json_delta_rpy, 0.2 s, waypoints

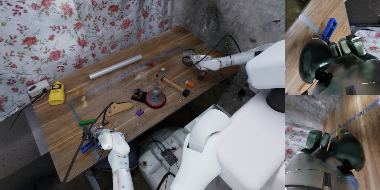R 555 -439 80, 19 -70 -69, -96 -27 1, 15, tips 44 -144 241, 43 -169 240, 37 -138 147, 59 -137 142, 72 -143 123. L 393 494 65, -5 49 -87, 99 11 1, 21, tips -31 156 229, -30 189 229, -9 153 138, 12 156 132, 27 165 118. Camera -57 482 1002, 47 -35 -81, -59 -80 0

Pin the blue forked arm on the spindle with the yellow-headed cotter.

{"right": {"position": {"x": -10.3, "y": 26.0, "z": 9.1}, "rotation": {"roll": 8.8, "pitch": 4.4, "yaw": 0.3}, "grip": 0.00}, "left": {"position": {"x": 12.1, "y": -29.8, "z": 10.0}, "rotation": {"roll": 0.6, "pitch": 0.0, "yaw": 0.4}, "grip": 0.00, "thumb": {"thumb_x": 0.0, "thumb_y": -0.1, "thumb_z": 0.0}, "index": {"index_x": 0.0, "index_y": -0.1, "index_z": 0.0}, "ring": {"ring_x": 0.0, "ring_y": 0.1, "ring_z": -0.1}}}
